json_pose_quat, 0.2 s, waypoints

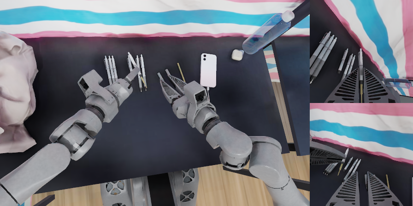R 464 -41 101, 75 29 -60, 37 -93 0, 23. L 510 64 95, 65 -54 -53, 22 -53 82, 9. Base. Camera 259 126 779, 18 -17 -97, -13 -98 14
{"right": {"position": [0.464, -0.041, 0.101], "rotation": [0.082, -0.877, -0.168, -0.442], "gripper": 0.023}, "left": {"position": [0.510, 0.064, 0.095], "rotation": [0.408, 0.834, 0.259, 0.265], "gripper": 0.009}, "base": [0.000, 0.000, 0.000]}

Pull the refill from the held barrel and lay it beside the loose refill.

{"right": {"position": [0.448, -0.022, 0.114], "rotation": [0.082, -0.876, -0.166, -0.446], "gripper": 0.028}, "left": {"rotation": [0.409, 0.834, 0.259, 0.266], "gripper": 0.000}}
